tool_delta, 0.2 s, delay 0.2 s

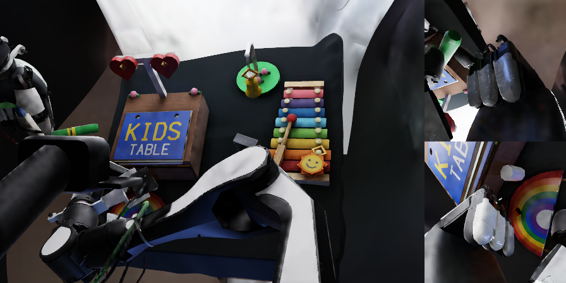R -313 706 371, 32 93 15, 40 1 -92, 74, tips 9 115 77, 9 18 83, 17 73 10, 36 72 1, 51 71 -11. L -438 561 455, 66 66 -35, -43 72 55, 14, tips 39 -90 71, 37 -49 73, 22 -73 14, 35 -72 0, 48 -70 -14. Camera 724, -18 80 57, 98 22 0

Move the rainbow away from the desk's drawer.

R498501502500500500454t501496500i501504500 L500500500500500500486t500500500i500500500
